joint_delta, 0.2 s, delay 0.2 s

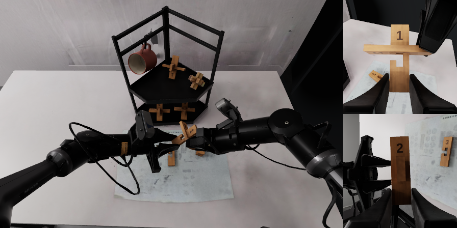R joints 18 78 -58 57 58 -8, 241 -51 240, 16 77 -62, 12 -63 -77, 24. L joints -24 85 -41 83 -49 -66, 260 6 209, 24 -90 -36, -96 -28 7, 24. Camera 10 2 715, 57 2 -82, 2 -100 -1

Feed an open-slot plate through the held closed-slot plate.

R503501500501495498487 L484508463512514465487
